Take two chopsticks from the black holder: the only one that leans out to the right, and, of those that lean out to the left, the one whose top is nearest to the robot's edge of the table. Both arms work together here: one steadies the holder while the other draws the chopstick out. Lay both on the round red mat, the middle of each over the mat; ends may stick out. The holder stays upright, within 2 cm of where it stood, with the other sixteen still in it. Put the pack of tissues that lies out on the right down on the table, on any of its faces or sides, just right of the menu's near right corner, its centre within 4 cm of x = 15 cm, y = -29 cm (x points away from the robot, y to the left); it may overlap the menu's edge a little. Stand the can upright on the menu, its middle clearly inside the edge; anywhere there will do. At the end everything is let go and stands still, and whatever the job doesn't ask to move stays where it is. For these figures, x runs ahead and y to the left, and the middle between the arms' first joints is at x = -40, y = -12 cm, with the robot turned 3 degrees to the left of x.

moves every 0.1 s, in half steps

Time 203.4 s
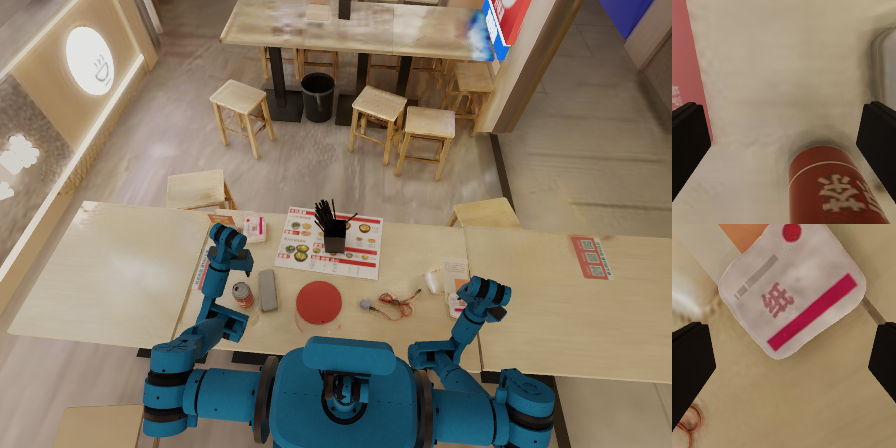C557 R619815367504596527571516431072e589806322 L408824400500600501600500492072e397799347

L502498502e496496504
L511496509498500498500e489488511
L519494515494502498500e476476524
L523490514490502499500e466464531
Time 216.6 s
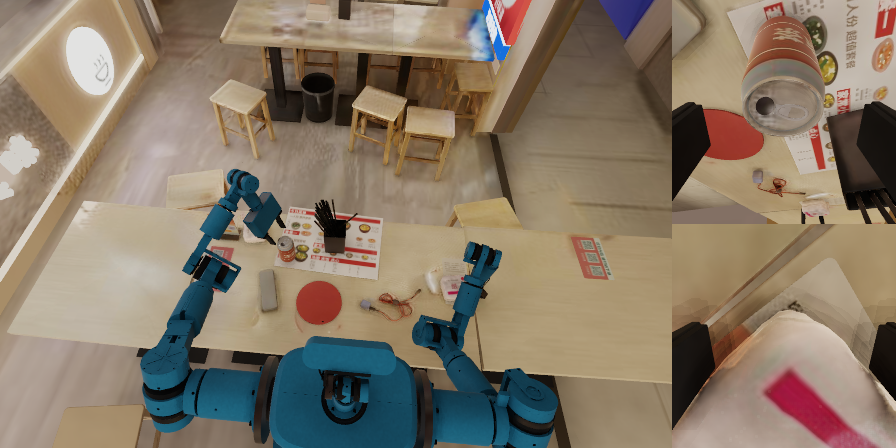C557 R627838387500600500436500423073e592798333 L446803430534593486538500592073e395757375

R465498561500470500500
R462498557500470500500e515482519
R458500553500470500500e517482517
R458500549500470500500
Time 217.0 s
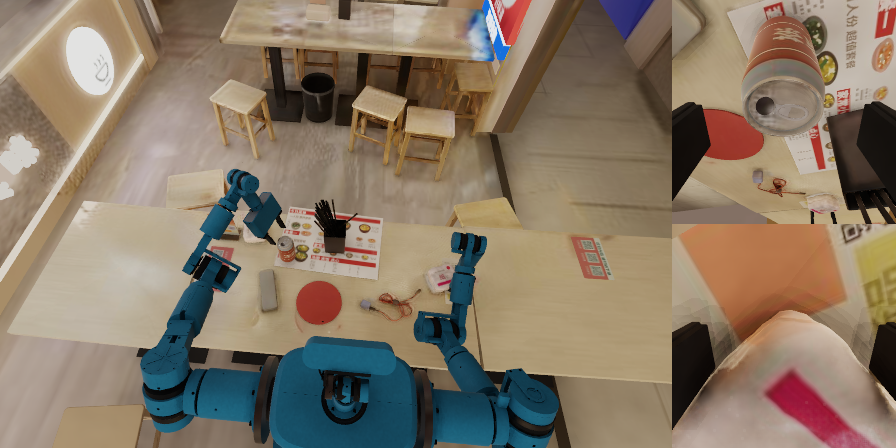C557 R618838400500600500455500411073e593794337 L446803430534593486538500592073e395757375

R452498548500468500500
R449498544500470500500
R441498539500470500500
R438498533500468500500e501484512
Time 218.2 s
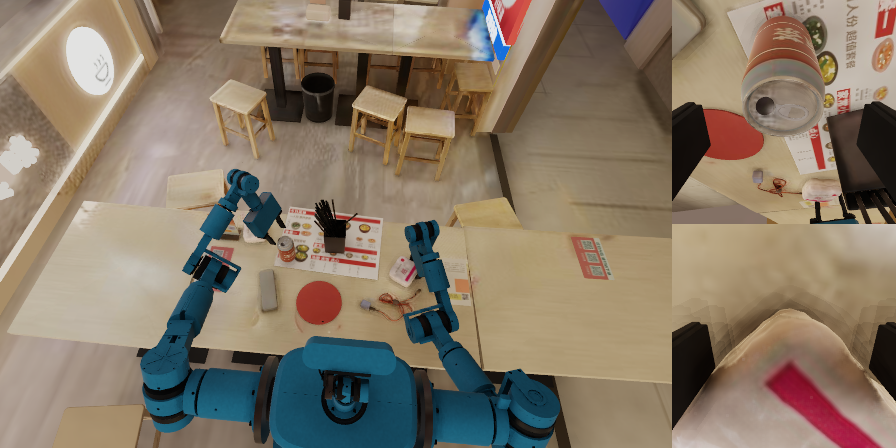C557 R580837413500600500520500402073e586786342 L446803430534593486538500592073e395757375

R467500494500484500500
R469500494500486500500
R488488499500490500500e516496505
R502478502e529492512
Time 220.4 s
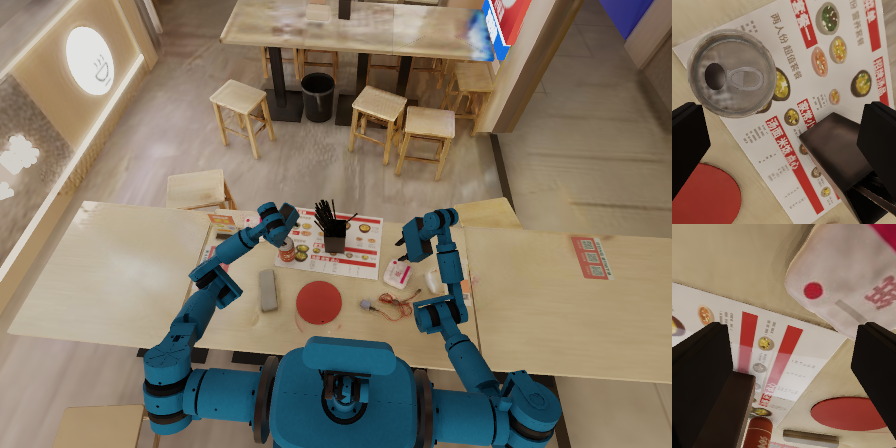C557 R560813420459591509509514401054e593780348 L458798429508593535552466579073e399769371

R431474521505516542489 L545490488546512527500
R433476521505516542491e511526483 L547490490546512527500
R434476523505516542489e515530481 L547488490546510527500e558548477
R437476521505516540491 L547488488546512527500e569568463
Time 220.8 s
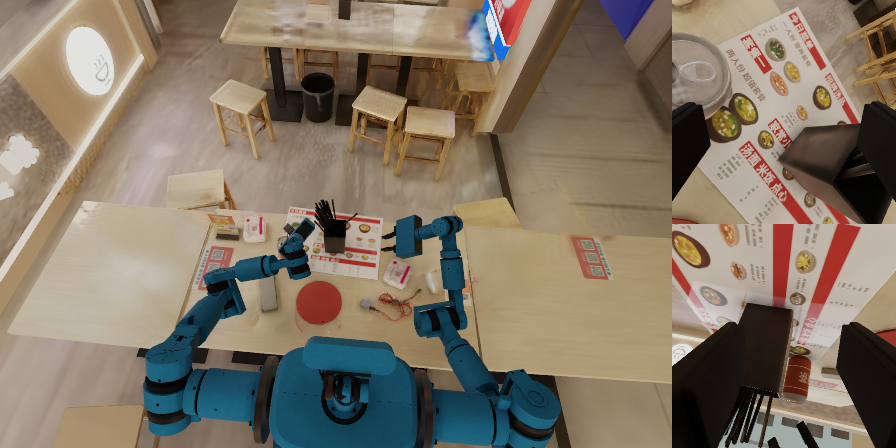C557 R545807426434572520491519402041e592786344 L468794428494575566566453559073e409777367

R435476521503516540489 L553492484546512525500
R431476521503516542491 L551490486546510525500
R433476519505516542488e489536465 L549490486546510523500
R431476519505516544491e491538463 L549494484546510525500e563604377
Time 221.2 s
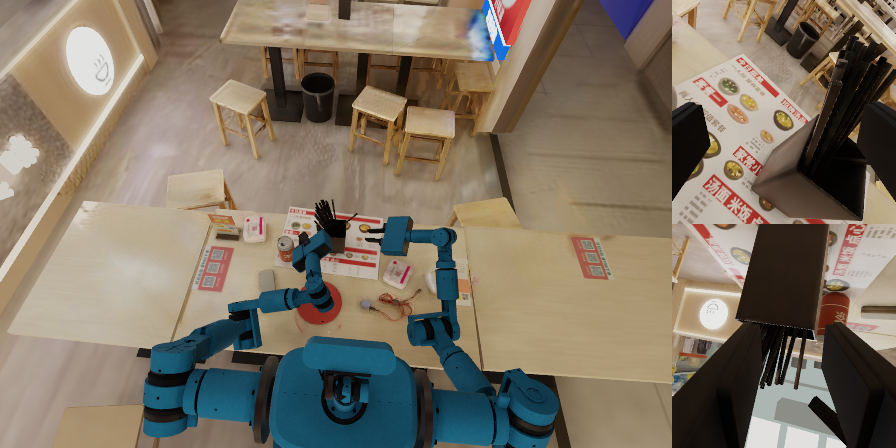C557 R529801431417546532472516405027e587792337 L479790426489543590580450533073e424797350

R441484519503514538489 L545498482542508525500e542582390
R447482516503512534491 L543498485540508523500
R461486511502508524495 L531498490529506516500
R474492506501506514500e513514485 L517500493517504511500e505522461
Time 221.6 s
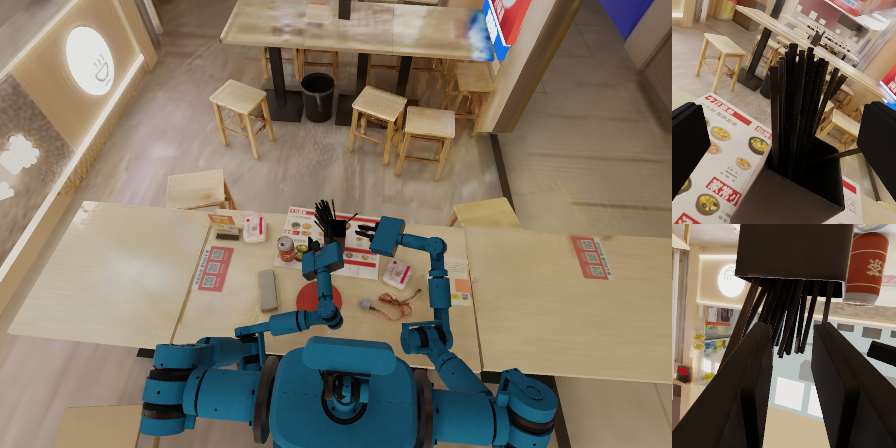C557 R520796434412527540462511408018e583797332 L487788424490516598588456516073e428808335

R488496503500504506500e521512492 L508500497506502506500e506514473
R502508498 L502504498
hold
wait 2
R487504507 L498502504
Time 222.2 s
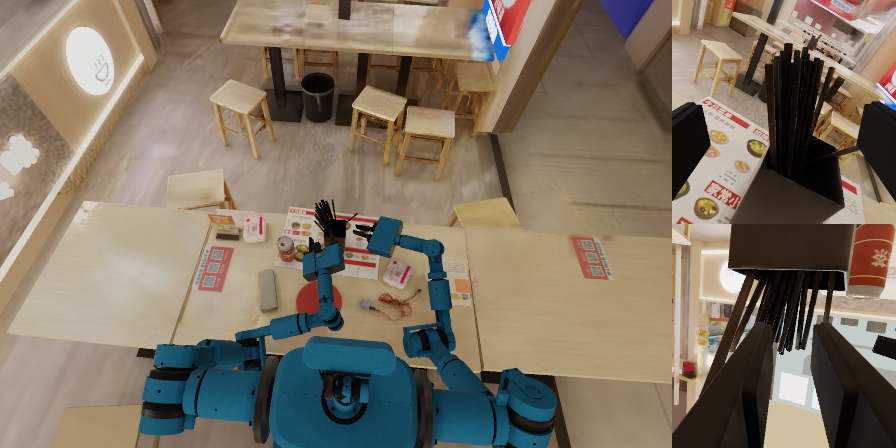C557 R518797435412525541460510409018e585798331 L487789423490515598589457515073e429810331

R473510512 L497502510
R455518518 L493506519500500500481e508512473
R444524524e501484516 L492510527502500500481e510516467
R453524520e511486515 L488516529500500498475
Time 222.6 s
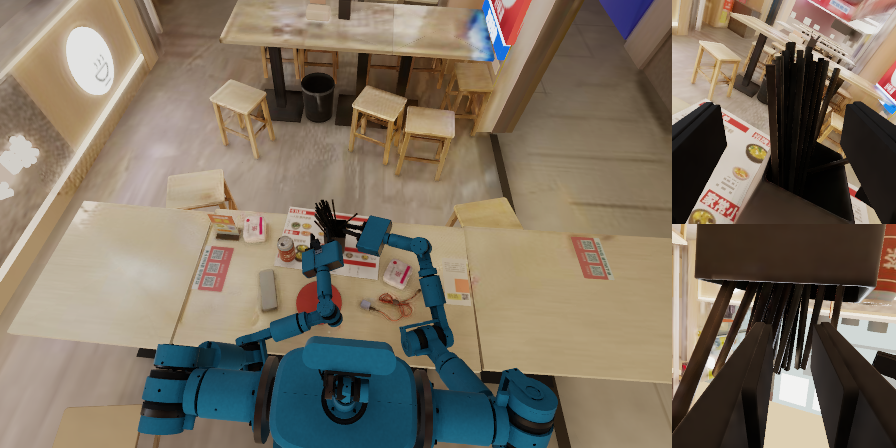C557 R509801439412525541460510409018e583795333 L486790428491514599589456515052e429811328

R473526512 L486514531498500500481
R487522507 L489510535500500500483
R496514502 L493508535502500500489e506500498
R498510500e524504500 L495506535500500500495e510500495
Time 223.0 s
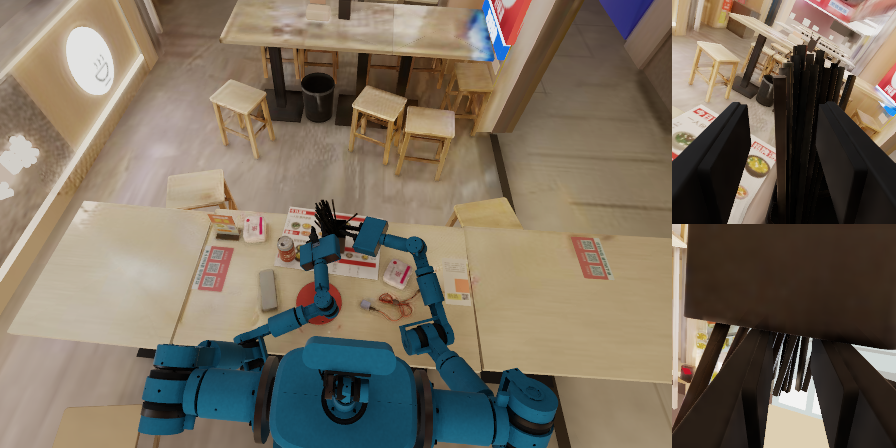C557 R506805440412525541460510409018e584794335 L484792436491514599589456514032e428811330

R500512500e528506500 L494508533
R504514498 L496504522
R502506500 L497502514
L499500508
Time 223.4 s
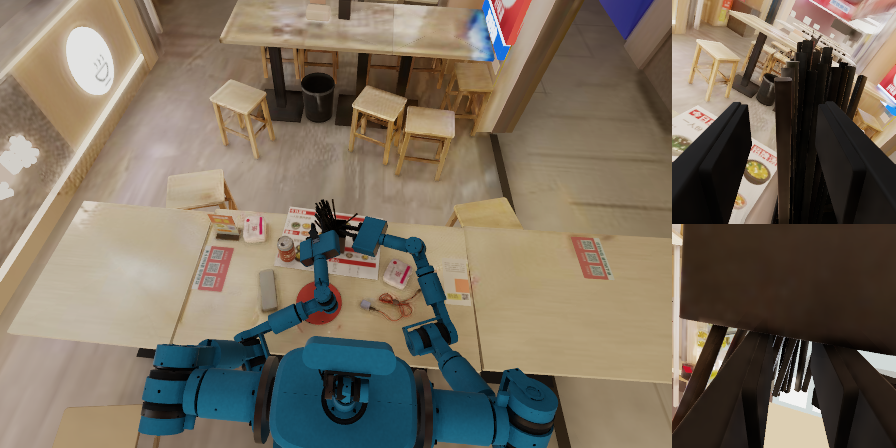C557 R506805440412524541460510409017e586794335 L484793440491514599589456515032e429810331

Re512502499
Re512502499
hold
hold
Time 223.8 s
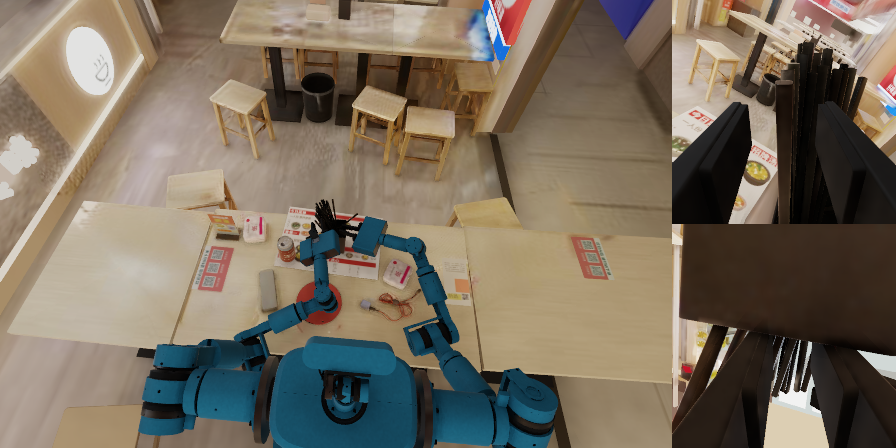C557 R506805440412525541460510409017e587794336 L484793440491514599589456515031e429810331

hold
L500500500500500500469
L500500500500500500469
L500500500500500500482
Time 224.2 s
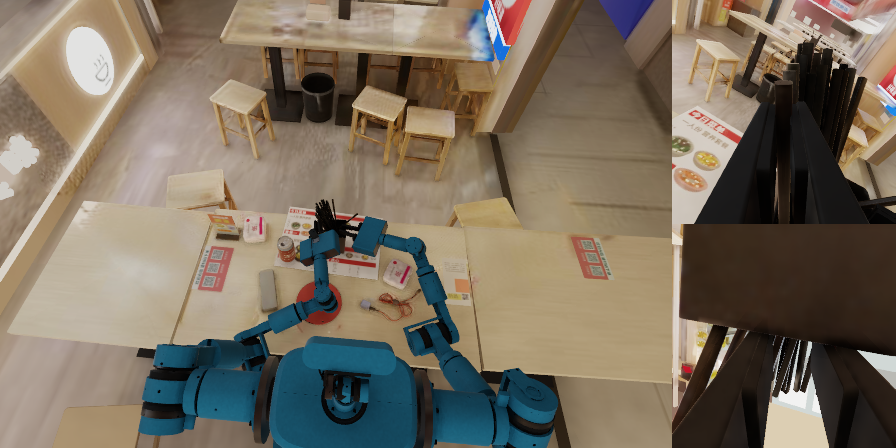C557 R506805440412524541460510409017e587794336 L484793440491514599589456515006e429810331

hold
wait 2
L498494500
L494488500
L482466503
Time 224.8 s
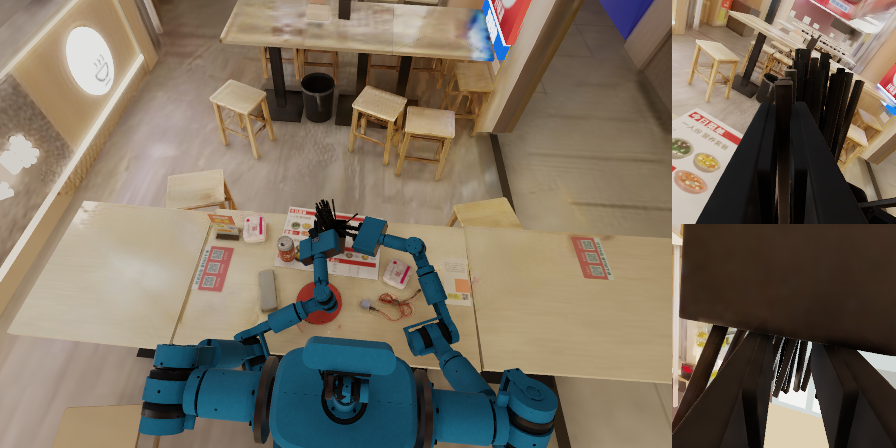C557 R506805440412525541460510409017e587794336 L483791440491514599589456514005e429809332

L472446504
L464426507
L457414509
L453408510
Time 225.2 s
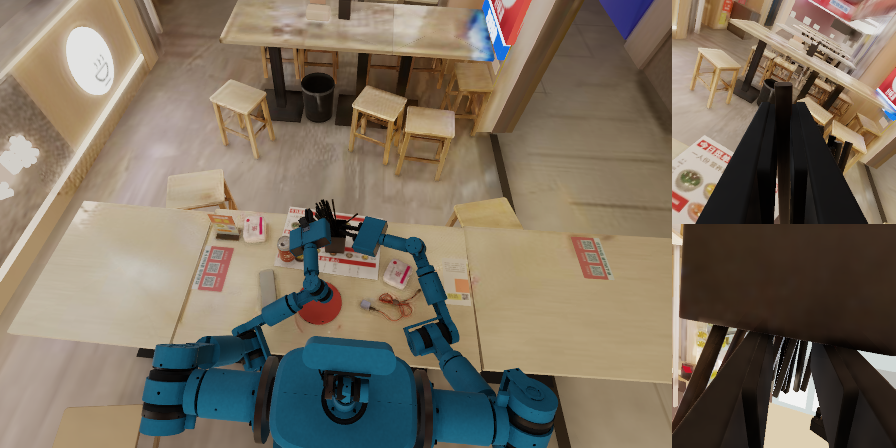C557 R506805440412525541460510409017e587794336 L474775442491515599589457514005e427806337

L451404510
L455408510
L456412507e482460556
L468434506e482464548
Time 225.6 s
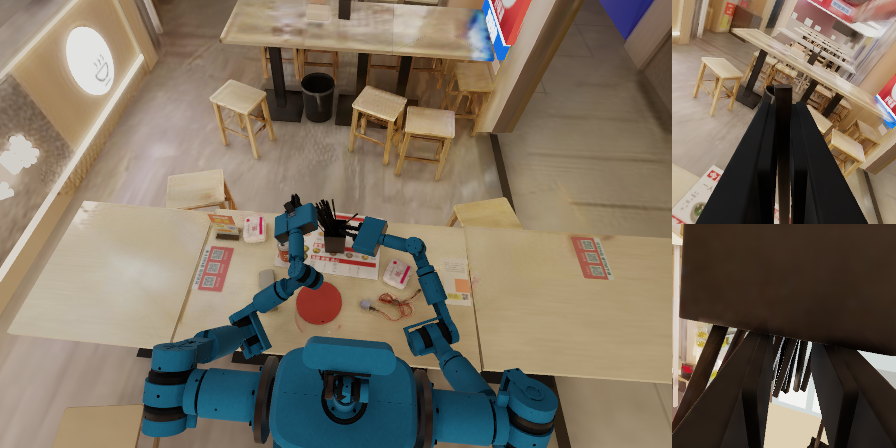C557 R506805440412525541460510409017e587794336 L464756444491515598589456515005e424800346

L478454506
L490478503
L498492500
hold
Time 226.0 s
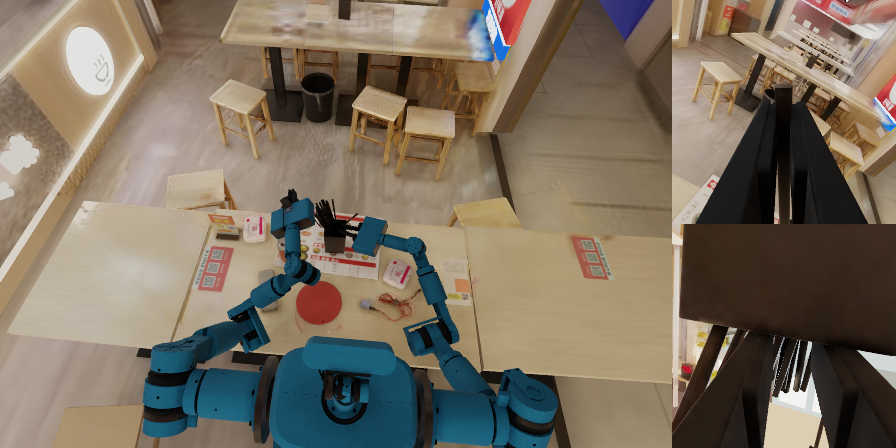C557 R506805440412525541460510409017e588794336 L463752444491514599589456514005e423797350

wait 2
R500492498 L500504500494504504496
R504486498 L500506500488508507496
R521472490 L500506500477518512496
R537464483 L500510500467526519496
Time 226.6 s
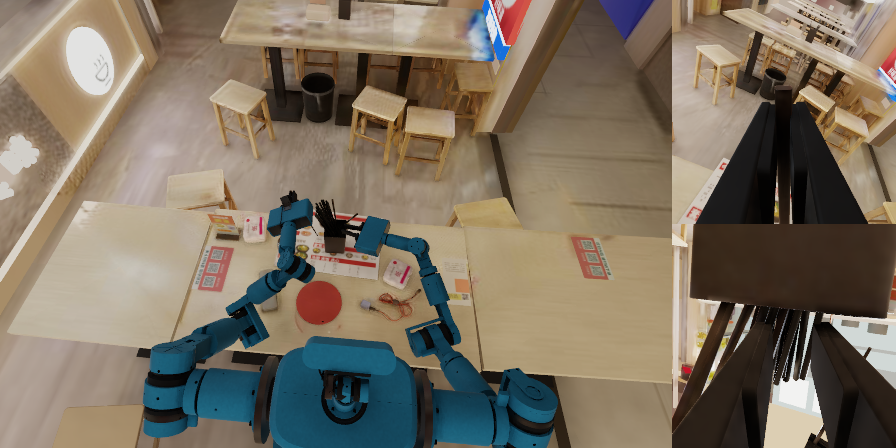C557 R509802439412525541460510409017e590795335 L463755444500528596593466510005e422794353

R539472483e553516490 L502512496463528521496e468442557
R535480483e554512492 L506516494463528521496e468436559
R521492490 L518534477463530521496
R504498500 L533550461465528521496
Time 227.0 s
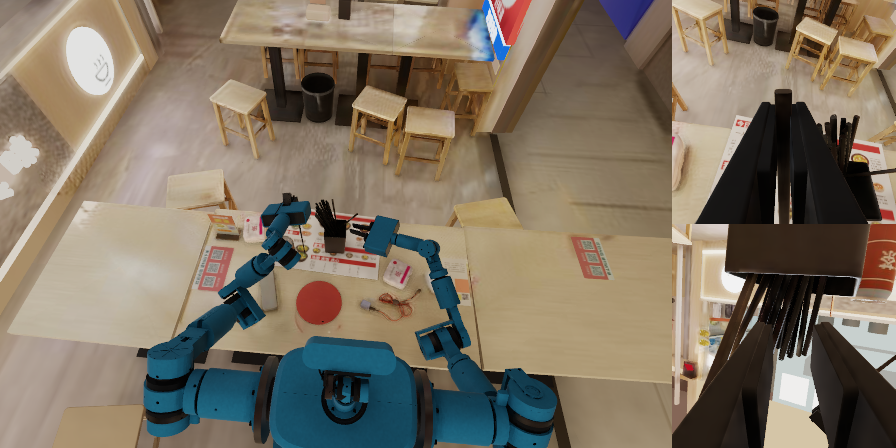C557 R516798437413525542460511409017e597797333 L466762440512555582598483497005e418783363

L544568446465526519496
Re520500500 L553578438467526519496
Re524498502 L557586431467526519496e512494503
L557588431465526519496e510492503
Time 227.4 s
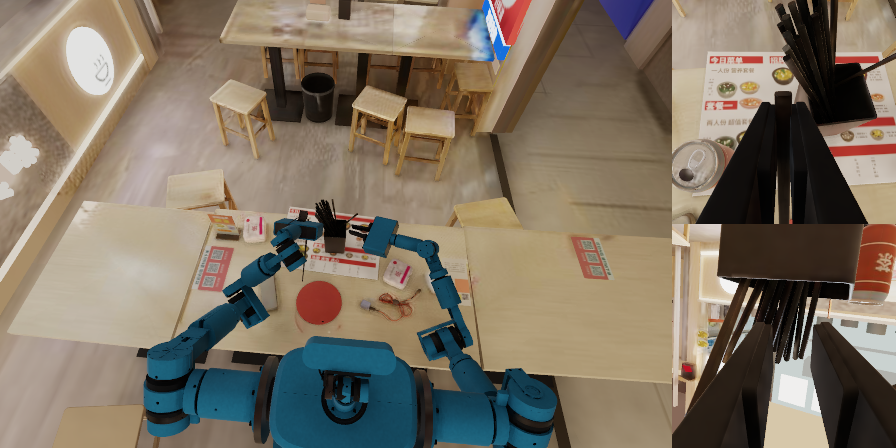C557 R515799436412526541460511409017e599797334 L477780426518577561598494479005e422782363

L553584434465526521496
L553584434467526519496
L553588434467528519496
Re522498502 L549590438465526519496e520490502
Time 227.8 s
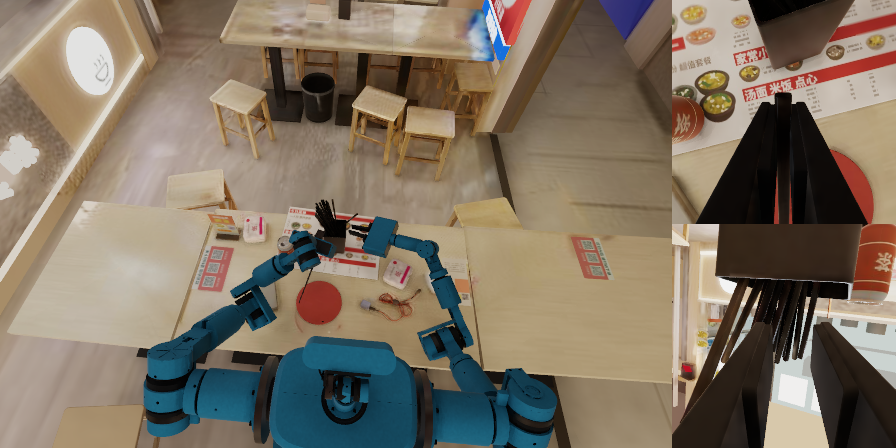C557 R515799436412525541461510409017e600797334 L488799411515592536592501460005e428781362

Re524498502 L538598451465524521496e513486507
L525606464465526521496
L520608470467524519496
L514604479473520516496
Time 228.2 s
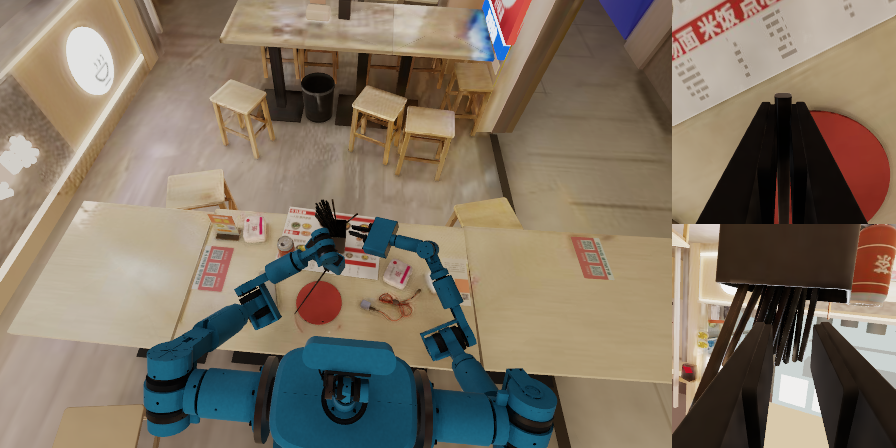C557 R515800436412526541461510409017e602796334 L494822403505599509582501443005e432780362

L507590487483512511496
L501574492490506507496e500506496
Re520498500 L502554494e494508496
Re520496502 L500534498
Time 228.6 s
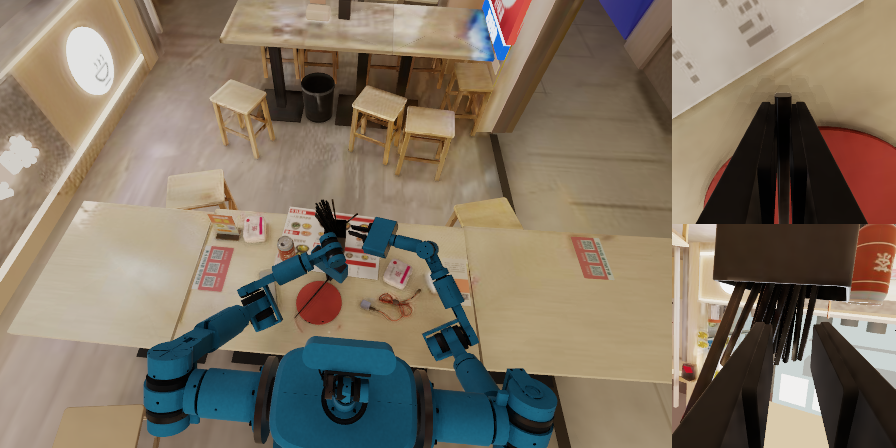C557 R515800436412526541460510409017e603796335 L496836401502600502579500439005e434780361

L500522500
L498512500
L498504500500500500514
L500502500500500500512
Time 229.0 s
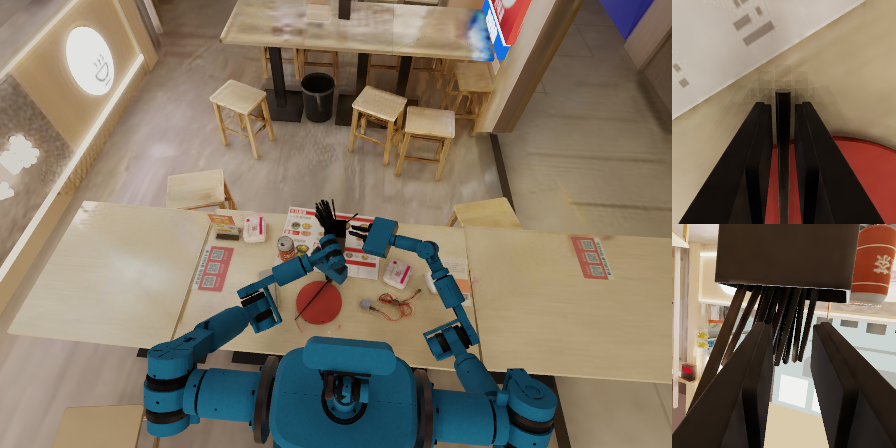C557 R515800436412526541461510409017e604796335 L496838402502600502579500439014e433781361

L500500500500500500506
hold
hold
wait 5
R502496500498508504500 L500484500
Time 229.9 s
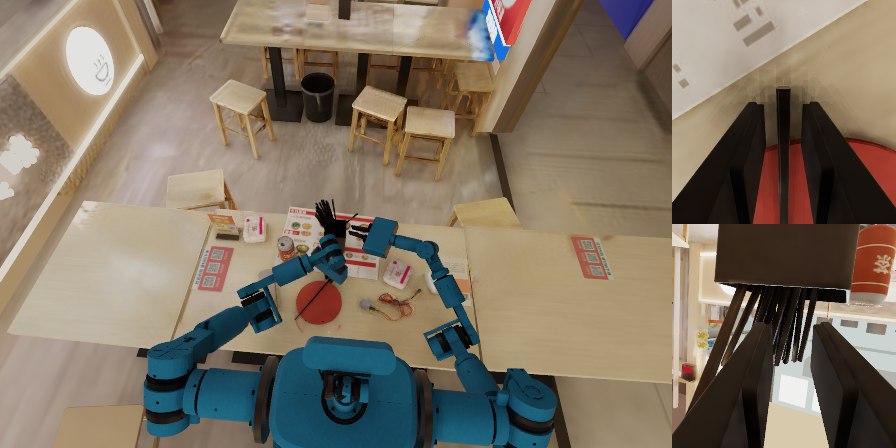C557 R515798436413525542459510409017e604796334 L495838401501600502579500439017e433781361

R504494498494514506500 L500464500502500498500
R504492496489526511500 L501444510511498489500
R508486497483538517500 L500432520519496481500
R510484493483540519506 L498440528528496470500
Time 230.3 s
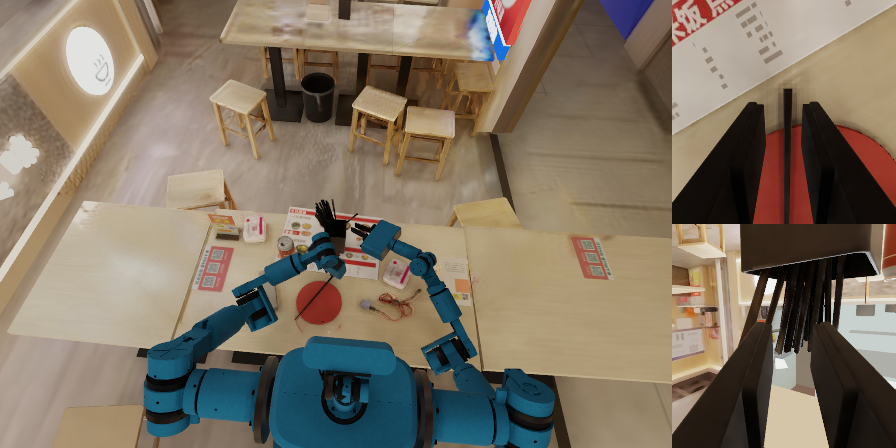C557 R517796437422522559439495421019e600804325 L496826404512598513580498440017e427783361

R508486493481542519506 L497450534535496463500
R505482492480544522506 L491456537537496461500
R503484492482544521500e397520434 L491456537539496459500
R501482492482544521500e393504440 L490458533537494459500e437572433
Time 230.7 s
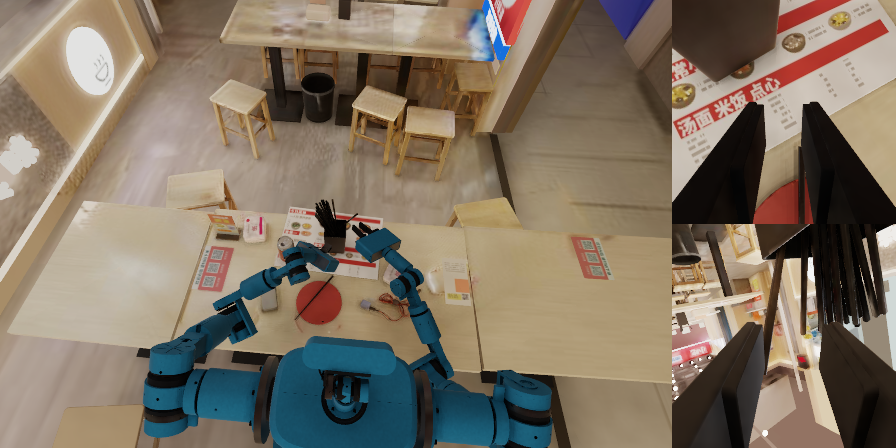C557 R520792436443521580418474449026e582810311 L496814413540582541580491441017e411795353

R503482492479544520500 L490458533537494459500e448572422
R501482492480542522506 L491458535537494459500
R504484494483540517506e501494510 L489462533537494461500
R504488496489528511500e509492517 L490462533537494463500
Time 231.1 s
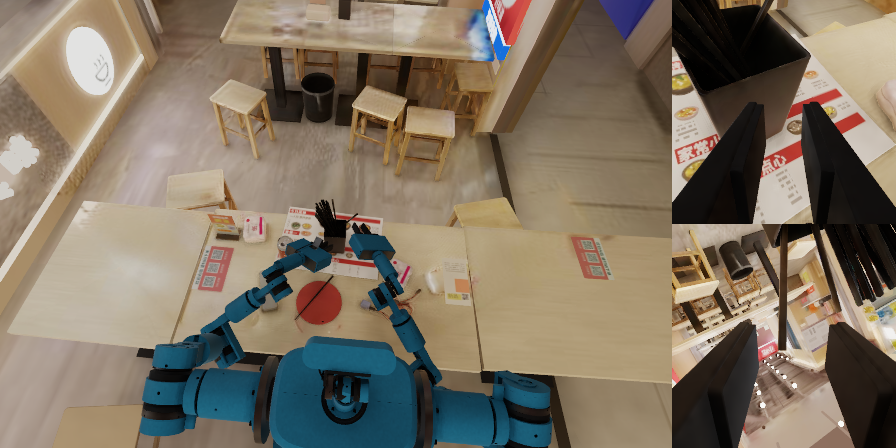C557 R521788434466527590413454480031e573809307 L495803422559549563578483440017e401809336

R504494498492516505500 L490468529531494465500
R502496500496508502500 L494474521524496474500
Re531500518 L497486512515498485500
Re536502519 L498496506505500492500e489504491
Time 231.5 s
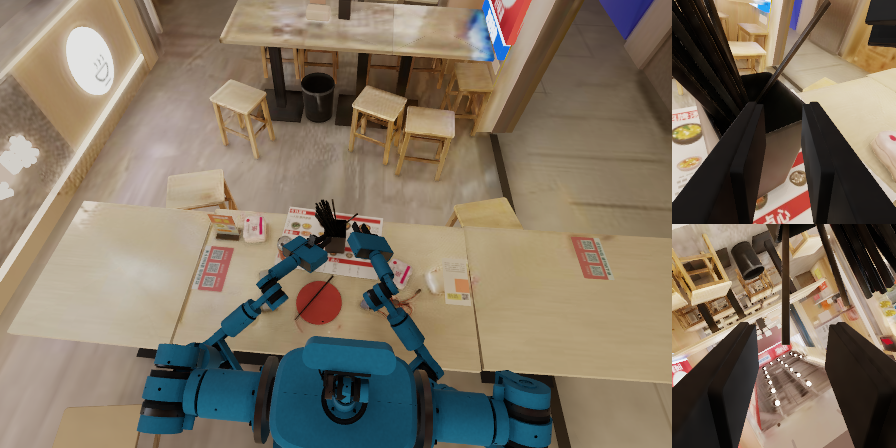C557 R522788434471529591413453487031e575808310 L494798426565527571576479439017e398815325

Le490498501
hold
hold
hold
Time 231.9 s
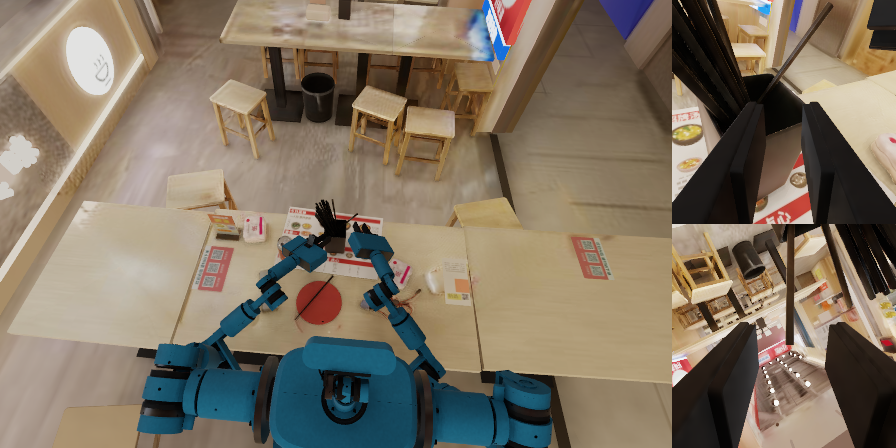C557 R522788435471529591413453487031e576808311 L493798426565527571576479439017e398815325

hold
R496502504 L511506511
R497504510 L522510522
R494506523e531490532 L533518534
R490508531e537486541 L539526543
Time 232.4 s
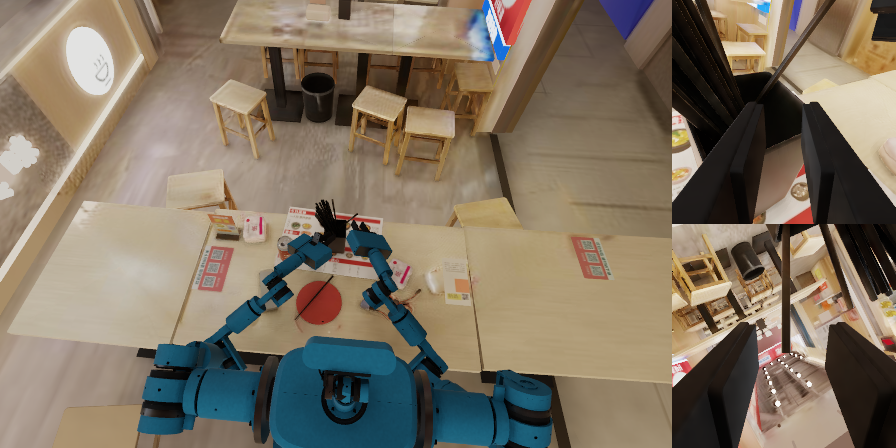C557 R521789438471529591413452487031e579807314 L499802431565527571576479439017e401814327

R493510537 L531524532
R491510539 L519520519
R490508533e521482535 L509516507
R490508529e529480538 L502512502
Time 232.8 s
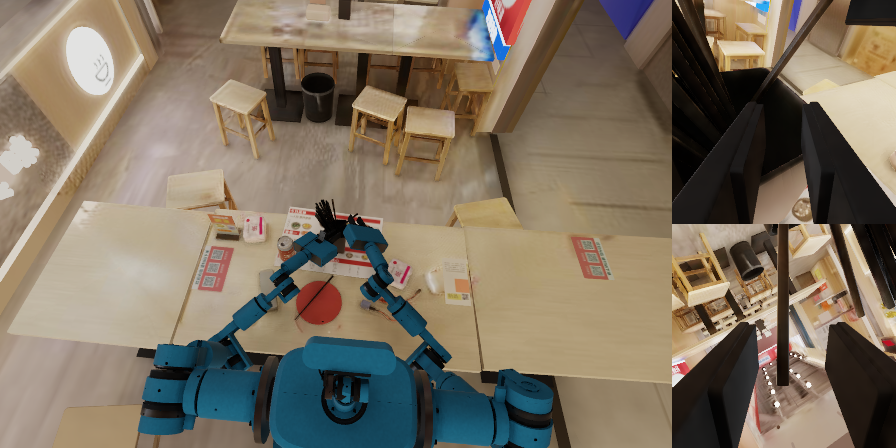C557 R518791445470529591413452487031e582803321 L503805435565527571576479438017e405813329

R496506522 L500510500
R499504514 L500506502
R498500506e517492515
Re519494513
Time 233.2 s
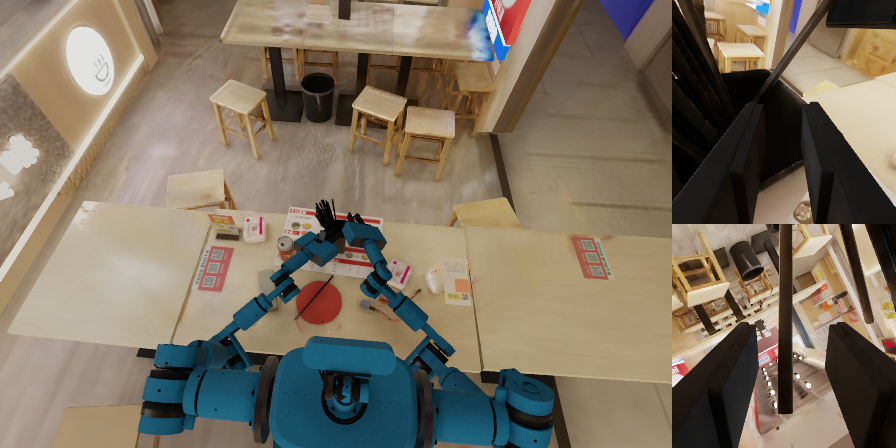C557 R517793448470529591413453487031e584801325 L503806436565526571576479438017e406813329

hold
hold
hold
R500500500500500502469
